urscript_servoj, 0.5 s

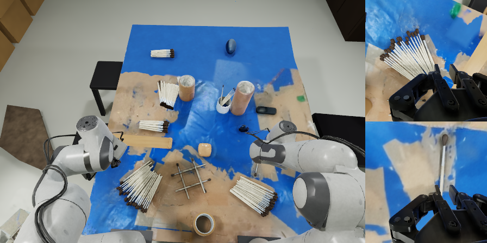R joints -2 11 -4 -145 -1 156 11, 455 -345 47, -1 0 -100, 30 95 -1, 24. L joints 9 -28 2 -158 0 129 79, 353 368 208, 0 -1 -100, 93 36 0, 25. Camera 43 51 1140, 49 3 -87, 5 -100 0
servoj([-0.0306, 0.1982, -0.0720, -2.5351, -0.0106, 2.7234, 0.1941]) # right
rq_move(186) # right
servoj([0.1588, -0.4942, 0.0335, -2.7551, 0.0046, 2.2471, 1.3728]) # left
rq_move(183) # left

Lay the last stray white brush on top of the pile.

servoj([-0.0337, 0.2757, -0.0664, -2.5251, -0.0030, 2.7899, 0.1907]) # right
rq_move(184) # right
rq_move(184) # left
